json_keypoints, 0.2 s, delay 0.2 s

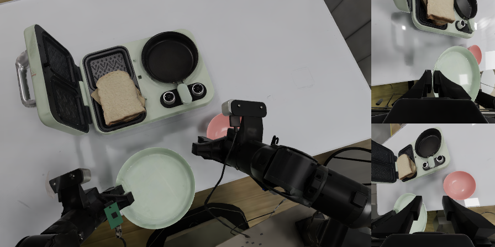R 269 -86 211, 48 24 -84, -22 -90 -38, 42. L 236 155 147, 35 -35 -87, -4 -93 36, 2. Camera 175 12 763, 26 -8 -96, -29 -96 1
{"right": {"points": [211.8, -114.7, 312.8, 276.0, -58.3, 223.1, 262.5, -113.7, 199.8]}, "left": {"points": [193.7, 197.3, 250.9, 235.4, 145.0, 150.7, 236.4, 165.8, 142.7]}}

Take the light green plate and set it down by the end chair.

{"right": {"points": [211.7, -114.7, 312.8, 275.9, -58.8, 222.9, 262.5, -113.3, 199.9]}, "left": {"points": [224.6, 160.1, 268.2, 281.8, 114.7, 172.4, 280.0, 133.1, 164.7]}}
